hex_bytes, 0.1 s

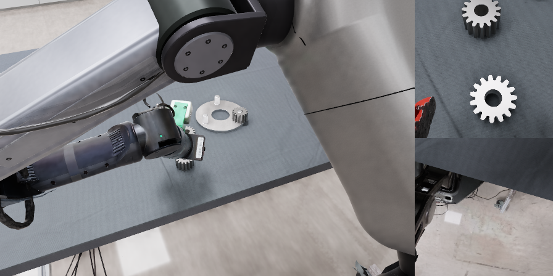R 360 396 678, 13 94 -31, 77 10 63, 98. L -54 515 548, 11 74 66, 99 0 -17, 78. Camera 579, 0 66 75, 100 0 0

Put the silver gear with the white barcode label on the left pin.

8008008008008008000188088018098067FF807320
